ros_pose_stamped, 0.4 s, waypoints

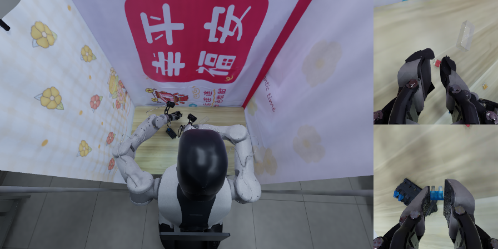R 467 66 75, 47 25 -84, -37 -81 -45, 16. L 563 92 128, 49 -68 -55, -45 -74 51, 8. Camera -7 28 1303, 38 1 -92, 1 -100 -1
right_pose: {position: {x: 0.4668, y: 0.0657, z: 0.0747}, orientation: {x: -0.930, y: 0.241, z: -0.205, w: 0.189}}
right_gripper: {position: 0.0164}
left_pose: {position: {x: 0.5629, y: 0.0923, z: 0.1279}, orientation: {x: 0.872, y: -0.129, z: 0.329, w: 0.339}}
left_gripper: {position: 0.0079}

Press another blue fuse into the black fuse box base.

right_pose: {position: {x: 0.5172, y: 0.0550, z: 0.0930}, orientation: {x: -0.828, y: 0.446, z: -0.183, w: 0.285}}
right_gripper: {position: 0.0091}
left_pose: {position: {x: 0.5626, y: 0.0896, z: 0.1254}, orientation: {x: 0.872, y: -0.127, z: 0.328, w: 0.341}}
left_gripper: {position: 0.0067}
